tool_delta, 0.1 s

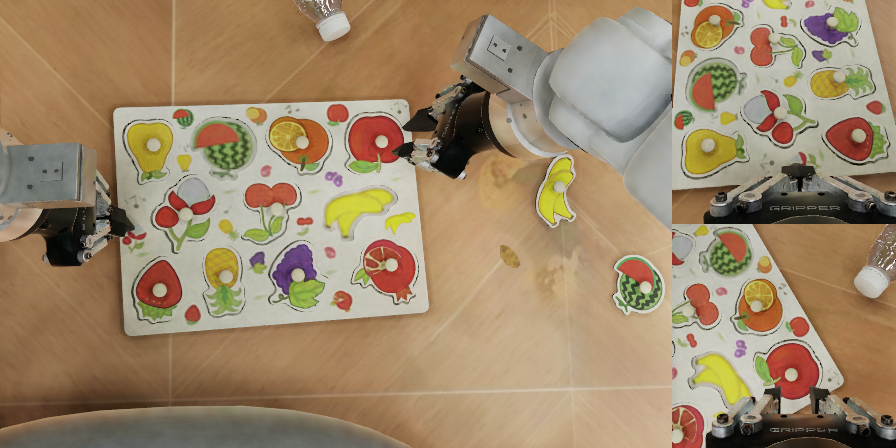R 216 807 214, -27 96 12, 41 1 91, 25. L -43 828 123, 42 91 1, 1 0 -100, 0. Camera 846, 18 97 15, 98 -18 0

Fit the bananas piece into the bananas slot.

R457511480499496505501 L500500500
